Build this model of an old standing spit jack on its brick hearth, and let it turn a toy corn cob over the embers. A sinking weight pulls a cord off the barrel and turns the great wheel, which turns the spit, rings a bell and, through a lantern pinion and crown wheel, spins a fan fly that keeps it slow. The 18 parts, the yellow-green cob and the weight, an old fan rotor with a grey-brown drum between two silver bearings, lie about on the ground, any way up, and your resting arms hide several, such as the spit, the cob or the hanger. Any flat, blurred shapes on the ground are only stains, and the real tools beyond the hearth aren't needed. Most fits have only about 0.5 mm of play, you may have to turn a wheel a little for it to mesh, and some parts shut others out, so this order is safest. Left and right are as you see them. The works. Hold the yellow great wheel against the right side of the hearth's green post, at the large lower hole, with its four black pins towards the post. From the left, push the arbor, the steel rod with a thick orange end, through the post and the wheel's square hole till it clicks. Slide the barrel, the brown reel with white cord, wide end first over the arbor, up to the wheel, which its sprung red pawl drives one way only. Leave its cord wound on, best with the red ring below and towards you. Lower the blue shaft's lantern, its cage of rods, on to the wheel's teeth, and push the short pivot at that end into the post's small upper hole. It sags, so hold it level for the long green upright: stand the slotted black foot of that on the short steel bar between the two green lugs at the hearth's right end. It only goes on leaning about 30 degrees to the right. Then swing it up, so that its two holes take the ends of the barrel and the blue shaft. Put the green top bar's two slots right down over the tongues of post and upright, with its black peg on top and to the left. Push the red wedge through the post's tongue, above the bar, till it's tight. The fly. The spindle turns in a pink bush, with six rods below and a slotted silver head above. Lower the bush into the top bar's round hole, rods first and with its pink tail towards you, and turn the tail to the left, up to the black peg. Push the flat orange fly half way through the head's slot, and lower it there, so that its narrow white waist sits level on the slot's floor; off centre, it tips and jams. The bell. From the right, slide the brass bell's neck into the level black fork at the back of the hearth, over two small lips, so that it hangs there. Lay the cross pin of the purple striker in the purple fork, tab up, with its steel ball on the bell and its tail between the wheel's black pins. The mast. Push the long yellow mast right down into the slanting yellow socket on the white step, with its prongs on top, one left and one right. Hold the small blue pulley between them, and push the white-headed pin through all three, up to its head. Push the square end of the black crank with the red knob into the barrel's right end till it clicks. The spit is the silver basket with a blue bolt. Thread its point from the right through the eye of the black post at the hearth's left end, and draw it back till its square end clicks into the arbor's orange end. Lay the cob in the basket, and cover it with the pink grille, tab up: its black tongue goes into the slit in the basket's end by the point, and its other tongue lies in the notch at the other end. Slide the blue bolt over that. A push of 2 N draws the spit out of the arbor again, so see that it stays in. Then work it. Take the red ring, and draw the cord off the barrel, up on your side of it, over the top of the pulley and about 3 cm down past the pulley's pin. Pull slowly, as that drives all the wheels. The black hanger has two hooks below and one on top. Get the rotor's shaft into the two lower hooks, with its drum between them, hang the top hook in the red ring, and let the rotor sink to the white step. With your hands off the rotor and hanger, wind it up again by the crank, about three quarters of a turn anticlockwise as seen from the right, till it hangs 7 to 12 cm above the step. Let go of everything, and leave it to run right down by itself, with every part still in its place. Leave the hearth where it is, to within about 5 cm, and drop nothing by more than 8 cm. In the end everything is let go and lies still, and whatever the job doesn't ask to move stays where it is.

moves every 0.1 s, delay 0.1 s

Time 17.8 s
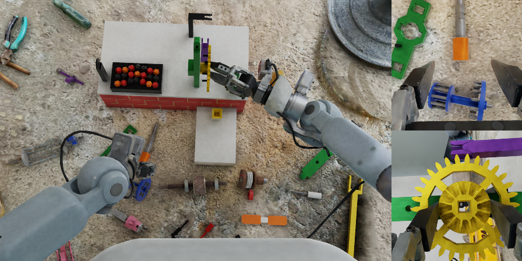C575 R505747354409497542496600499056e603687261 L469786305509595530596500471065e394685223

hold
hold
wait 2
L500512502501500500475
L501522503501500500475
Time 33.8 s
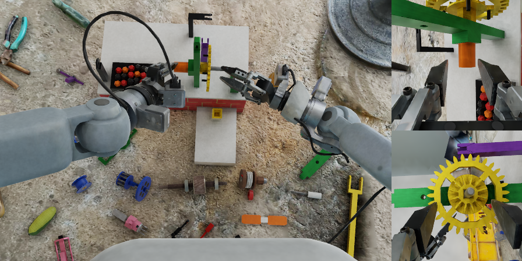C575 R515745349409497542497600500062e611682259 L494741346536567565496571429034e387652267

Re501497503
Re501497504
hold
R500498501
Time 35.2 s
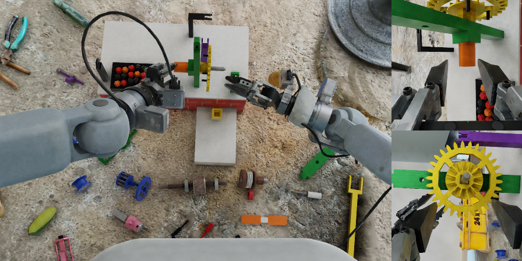C575 R519749341405498531502599513062e610681261 L494740346536567565496571430034e386652267

R517522478514489491500
R518522477514489491500
R517523478514490490500
R518522478513490490500
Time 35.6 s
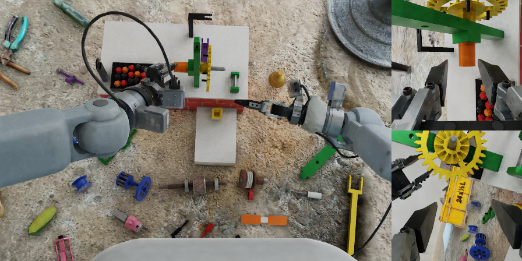C575 R526758330401506514511592538062e607681264 L494740346536567565496571430034e386652267

R517521477513490491500
R517521477514490491500
R517522476514489490500
R516521477513489491500
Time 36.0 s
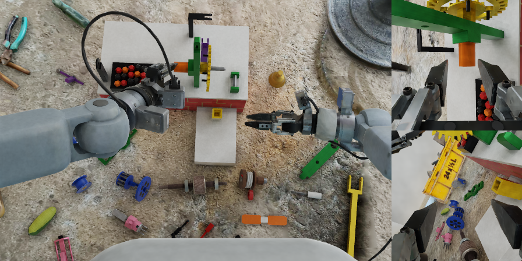C575 R533767320401516501514580558062e607680266 L494740346536567565496571430034e386652267

R516520477513489491500
R517521476514489491500
R517520476514490491500
R517520476513490491500
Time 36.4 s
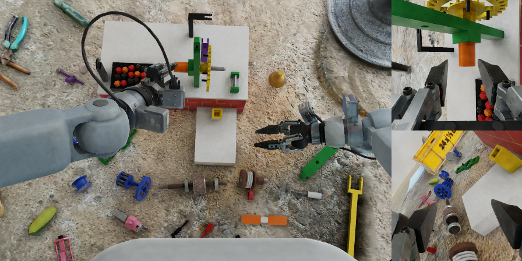C575 R539774312404527492513567574062e608679266 L494740346536567565496571430034e386652267

R516519475513489491500
R514518476514489491500
R507510486508493495500
R506508486506494496500e507498494
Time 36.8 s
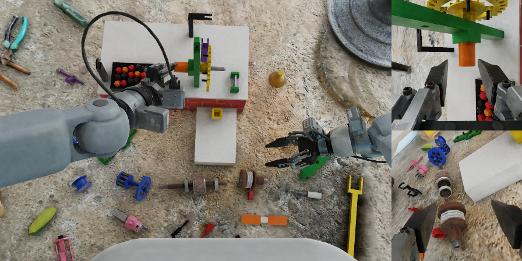C575 R546782303409540485509552585062e613676264 L494740346536567565496571429034e386652267

R507511485508493495500e508497493
R509510486508495496500
R504506491505497498500
R503506491503497498500
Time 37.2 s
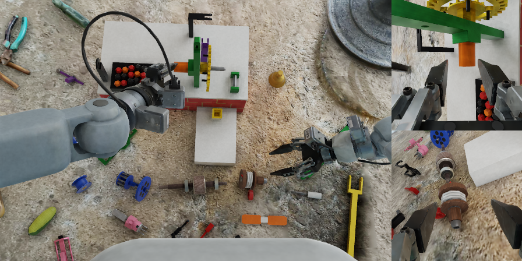C575 R549785299413546483504541591062e616674263 L494740346536567565496571429034e386652267

R504507490504496497500
R505507490504496497500
R503505493503497498500
R502504494503498498500
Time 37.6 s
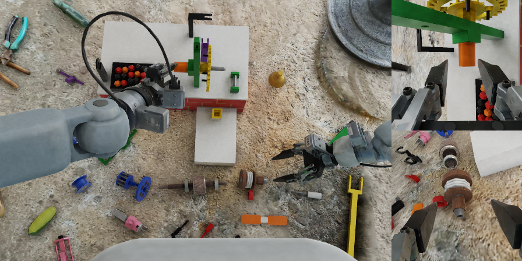C575 R551788295416550481501537593062e618672262 L494740346536567565496571429034e386652267

R503504495503498498500
R504504494503497498500
R503504495503497498500e503502493
R501502497e502503493
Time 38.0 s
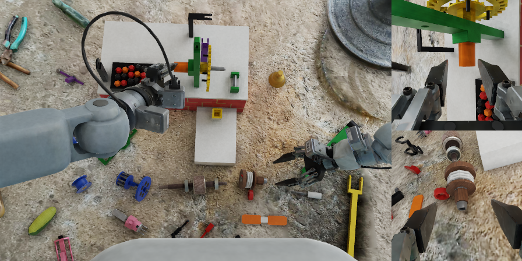C575 R553790293418554480498533594062e619672261 L494740346536567565496571429034e386652267

hold
hold
hold
R500502499
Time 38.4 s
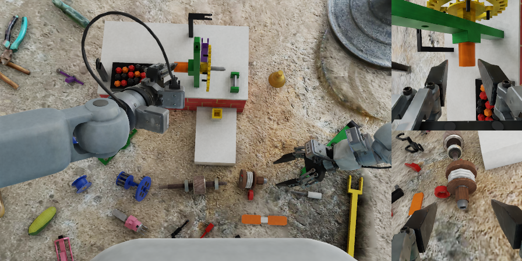C575 R552789294418553480498532595062e619672260 L494740346536567565496571429034e386652267

hold
hold
hold
R493509498501501500476
R488516496502501500476
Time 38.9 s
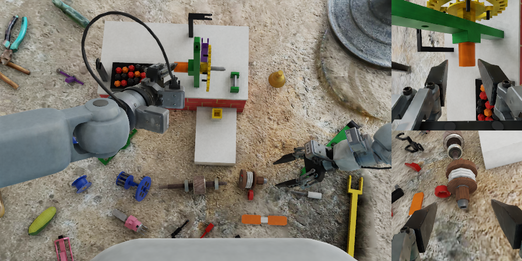C575 R552791294418554482499532595057e619673260 L494740346536567565496571429034e386652267

R486517493501501501482
R489513495501501500494
R492510497
R492507497e494509494
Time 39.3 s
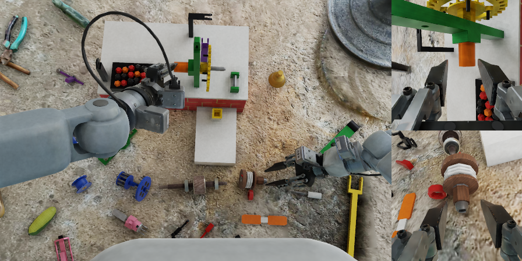C575 R546796292417554483500530595039e616677259 L494740346536567565496571429034e386652267

R494504497e495509494
R495502500
R495503500
R494504499
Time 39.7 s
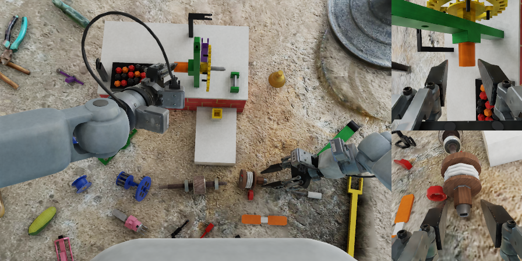C575 R544798291417554483500530595039e615679258 L494740346536567565496571429034e386652267

R494505499
R495505499
R497503499
Re498504496
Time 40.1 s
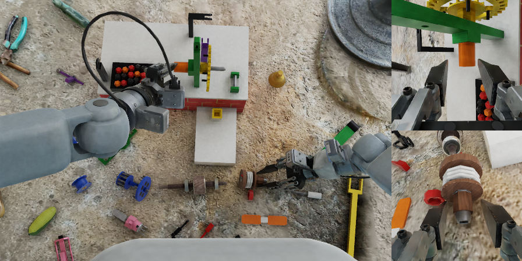C575 R542799291417554483500530595039e613680258 L494740346536567565496571429034e386652267

R501501499500500500461e499503496
R500500500500500500461
R500500500500500500472
R500500500500500500481
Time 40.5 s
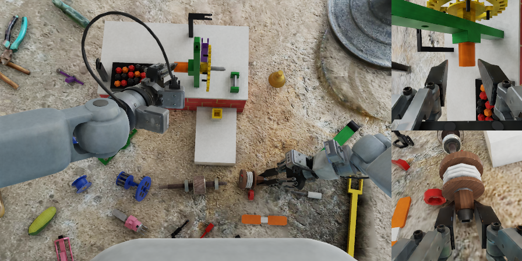C575 R542799291417554483500530595020e615679257 L494740346536567565496571429034e386652267

R500500500500500500481
R500500500500500500481
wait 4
R500478504
R500457507
R498449524503499500490
R493454536504499500490
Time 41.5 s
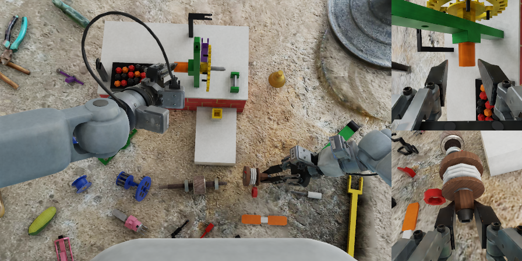C575 R543786295418555484501530595020e621672257 L494740346536567565496571429034e386652267

R493459546504500499490
R497463548504500498490
R497464548505499498490e501490510
R497465549505499498490e500492510
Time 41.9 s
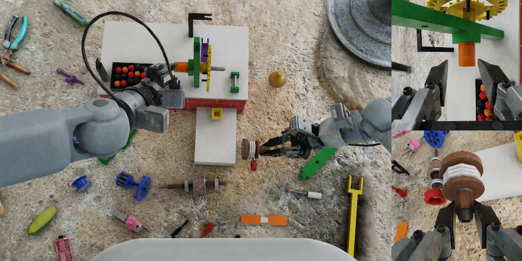C575 R542773313420559486501525597020e624665262 L494740346536567565496571429034e386652267

R497464550504501498490
R497464550504500498490
R498464548505500498490
R498465550505500497490
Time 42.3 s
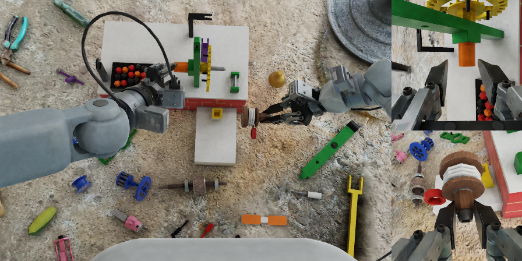C575 R540760331422562489503520598020e622662267 L494740346536567565496571429034e386652267

R497471542504500498490
R495478534503500499490
R497486524
R498488521501500499490
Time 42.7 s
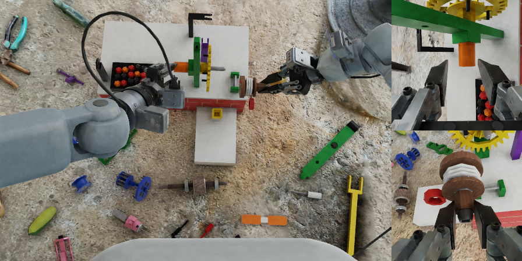C575 R538753343424564491503517598020e619660273 L494740346536567565496571429034e386652267

R499492513
R496495510e496503502
R494498509
R492497509
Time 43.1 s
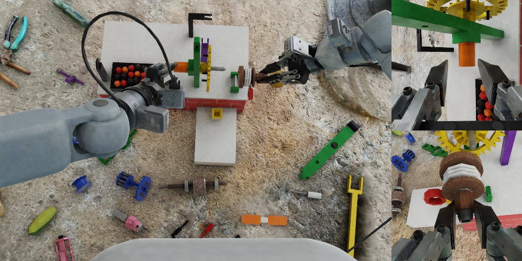C575 R536751346424564491503517599020e617660275 L494740346536567565496571429034e386652267

R495499507
R496498508
R496497508
R496497508
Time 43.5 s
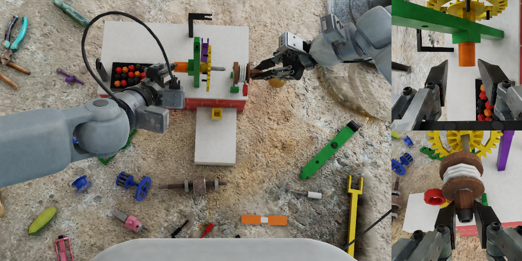C575 R534752349424564491503517599020e614661277 L494740346536567565496571429034e386652267

R496497507
R498497505
R500498503
R501498502
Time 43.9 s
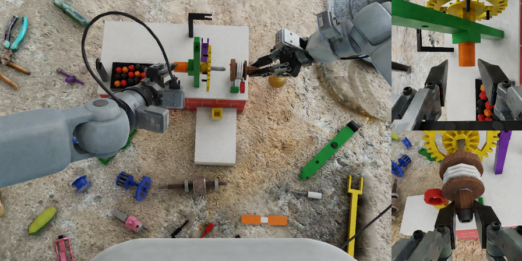C575 R533752350424564491503517598020e613661278 L494740346536567565496571429034e386652267

R500498502
R500498502
R500498502
R500497501
R499497501
R499497501
R500498502
R500498502
R500498502
R500497502
R500497502
R500498501
hold
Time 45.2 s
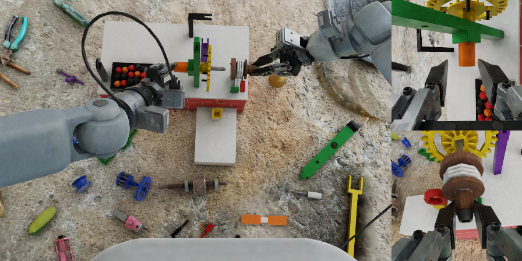C575 R533751350424564491503517599020e613661278 L494740346536567565496571429034e386652267

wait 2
R497500500501501500490
R494500500502502500490
R493500498
R493501496
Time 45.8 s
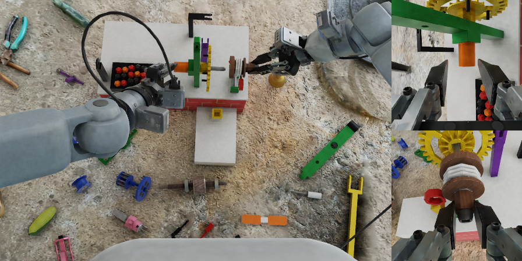C575 R532751351424564494505515599020e614661277 L494740346536567565496571429034e386652267

R493501498500501500490
R495501499
R494501498
R494501499
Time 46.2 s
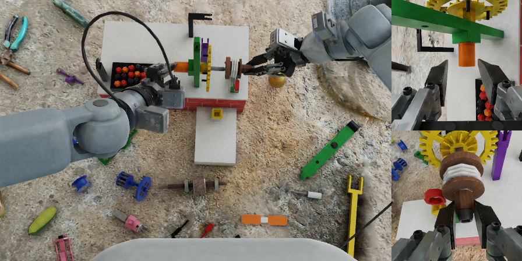C575 R530751351424565495506515599020e614661277 L494740346536567565496571429034e386652267

R492501499
R490501499
R489500499
R490500500
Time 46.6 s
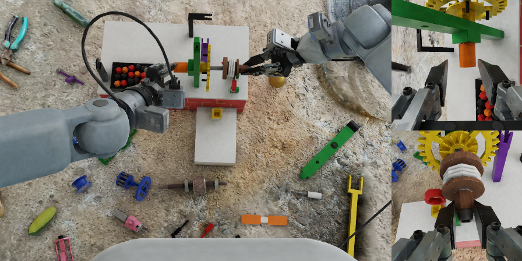C575 R527751350424565495506515599020e614662277 L494740346536567565496571429034e386652267

R490500500
R490500500
R490500500
R490500500
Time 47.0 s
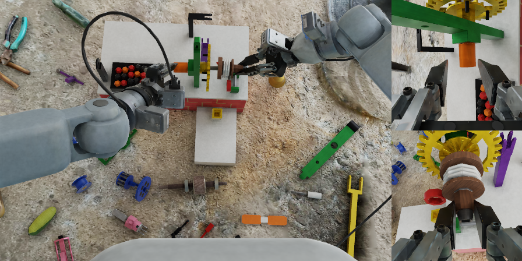C575 R524751351424565494506515599020e613662278 L494740346536567565496571429034e386652267

R491499500
R491499500
R490499500
R490499500
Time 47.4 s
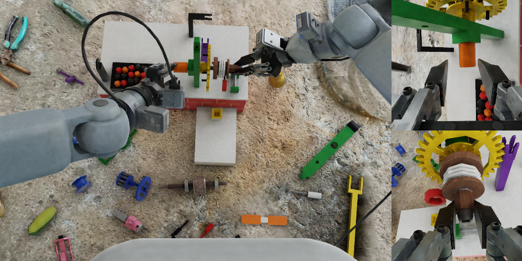C575 R521751351424565494506515599020e612663278 L494740346536567565496571429034e386652267

R493499500
R496499500
R497499500
R497499500
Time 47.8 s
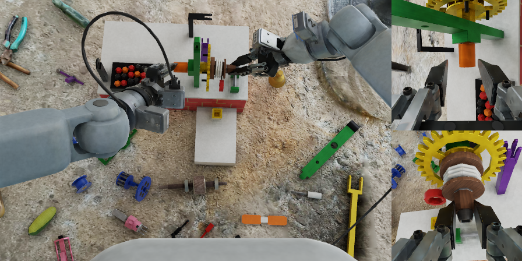C575 R521751351424565495506515599020e611663279 L494740346536567565496571429034e386652267

R498499500
R498500500
R498500500
R498499500
R498499500
R498500500
R499500500
R500499500
R500499500501500500515
R500499500501500500515
R500500500500500500513
R502501500500501500505
R503502500
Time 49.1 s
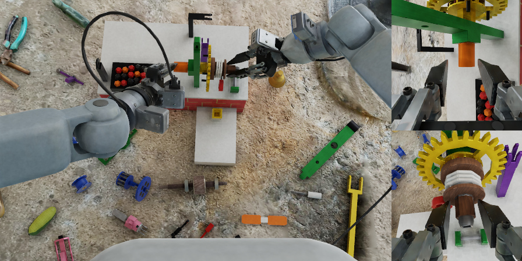C575 R519750351424564495506514599033e612663279 L494740346536567565496571429034e386652267

R503502499
R503503499
R504503499
R504503499
R510498499
R516492499
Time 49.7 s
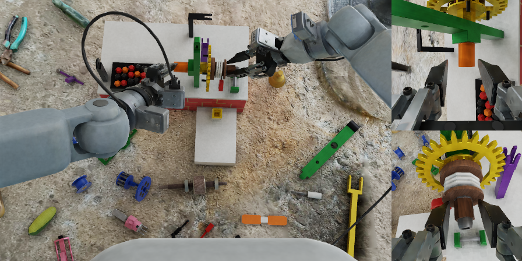C575 R521749351423564496506514599033e614661278 L494740346536567565496571429034e386652267

R525480500
R528470500
R520479501
R507493500
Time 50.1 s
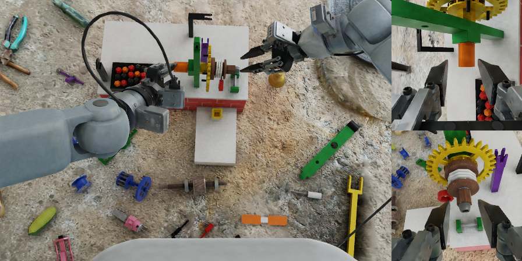C575 R529741351423564496506514599033e618658276 L494740346536567565496571429034e386652267

R501501498
R502502498
R503502498
R503502499
R503502499
R503503499
R503503499
R503502499
R504502499
R504503499
R503503499
R504502499
R504502499
R503503499
R503503499
R504502499
R504502499
R504503499
R503503499
R503502499
R504502499
R504503499
R503503499
R509503495500508499500 L497504495496494497529
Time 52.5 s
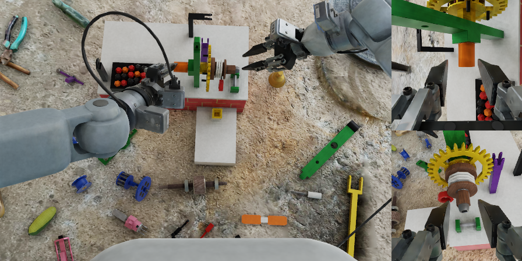C575 R528741351423564496506514599033e620657273 L494740346536567565496571429034e386653266

R515503491501515499500 L493508490493487494529
R517505483501518499500 L493509487491485493520
R512504481501517500500 L494510486491485493506
R511503480501517500500 L493508488492485493500
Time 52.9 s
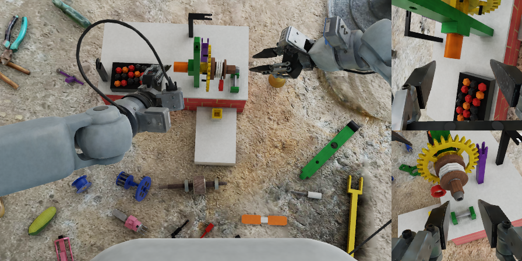C575 R535741349426564520534510593033e630655260 L490744341528572564520560423063e386657263

R513504482501518500500 L494510486491485493500
R512504481501517500500 L494509486491484492500
R512505481500517500500 L494508488492485493500
R513504482500518500500 L494509487492486494500
